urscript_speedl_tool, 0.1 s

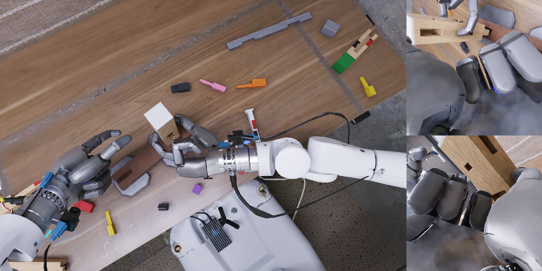R -89 587 148, -68 -2 74, 74 4 68, 40, tips -24 -140 237, -22 -186 237, -4 -138 138, 19 -142 130, 32 -145 124. L -160 520 96, 87 30 38, -42 86 28, 94, tips -62 117 230, -64 226 227, -18 138 131, 4 142 127, 22 145 123. Camera 768, 0 98 21, 100 0 0

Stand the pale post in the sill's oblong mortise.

speedl(in_tool([-0.013, -0.001, -0.002, -0.02, 0.01, 0.03]), a=5) # right
rq_move(255) # right
set_thumb([0.000, 0.000, 0.000]) # right
set_index([0.000, 0.000, 0.000]) # right
set_middle([0.000, 0.000, 0.000]) # right
set_ring([0.000, 0.000, 0.000]) # right
set_little([0.000, 0.000, 0.000]) # right
speedl(in_tool([0.000, 0.000, 0.000, 0.00, 0.00, 0.00]), a=5) # left
rq_move(0) # left
set_thumb([0.000, 0.000, 0.000]) # left
set_index([0.000, 0.000, 0.000]) # left
set_middle([0.000, 0.000, 0.000]) # left
set_ring([0.000, 0.000, 0.000]) # left
set_little([0.000, 0.000, 0.000]) # left
